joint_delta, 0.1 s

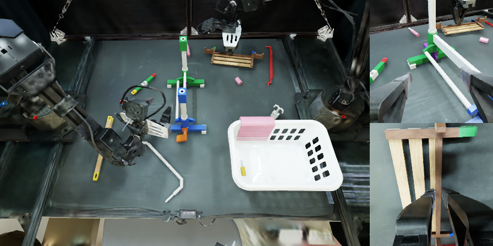R joints -43 23 9 -4 58 -30, 295 -169 33, 4 -4 -100, 98 -18 5, 6. L joints -34 29 28 76 89 -150, -2 86 105, 91 -39 -13, -39 -92 4, 59. Camera -399 -5 674, 50 2 -87, 1 -100 -2

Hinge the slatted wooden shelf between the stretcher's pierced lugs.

R501484487500514496494 L500500500500500500499
